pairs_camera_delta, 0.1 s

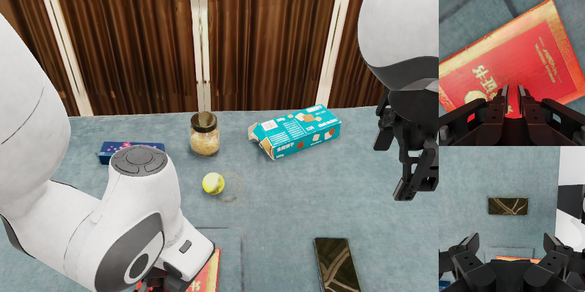R 233 32 524, -1 72 69, -1 69 -72, 85. L -94 260 693, 1 74 67, -55 56 -62, 13. Camera 702, -1 -74 -68

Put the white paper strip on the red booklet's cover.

L: position x=-21 y=-47 z=-2 rotation rx=+0.3 ry=+0.6 rz=+0.2 grip=+28
